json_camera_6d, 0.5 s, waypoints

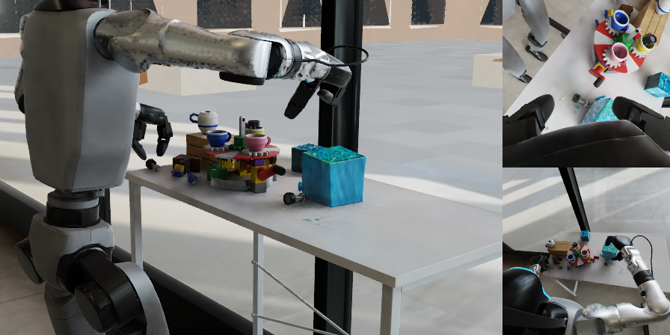R 84 -114 1276, -47 65 60, 36 -48 80, 64, tips -29 38 126, -31 113 119, -53 38 50. L -226 -29 1611, 13 98 13, 70 -19 69, 35, tips 22 62 122, 25 103 125, 50 39 48. Camera 372, 1 -97 -22
{"right": {"position": [0.084, -0.114, 1.276], "rotation": [-0.806, -0.591, 0.007, 0.359, -0.480, 0.800], "gripper": 0.064, "thumb": [-0.029, 0.038, 0.126], "index": [-0.031, 0.113, 0.119], "middle": [-0.053, 0.038, 0.050]}, "left": {"position": [-0.226, -0.029, 1.611], "rotation": [-0.698, -0.003, 0.716, 0.703, -0.188, 0.686], "gripper": 0.035, "thumb": [0.022, 0.062, 0.122], "index": [0.025, 0.103, 0.125], "middle": [0.050, 0.039, 0.048]}}

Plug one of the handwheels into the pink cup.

{"right": {"position": [0.083, -0.114, 1.276], "rotation": [-0.806, -0.592, 0.007, 0.359, -0.480, 0.800], "gripper": 0.070, "thumb": [-0.029, 0.039, 0.126], "index": [-0.031, 0.113, 0.119], "middle": [-0.053, 0.038, 0.050]}, "left": {"position": [-0.224, -0.015, 1.613], "rotation": [-0.695, -0.005, 0.719, 0.707, -0.186, 0.682], "gripper": 0.032, "thumb": [0.022, 0.062, 0.122], "index": [0.026, 0.104, 0.126], "middle": [0.050, 0.039, 0.048]}}
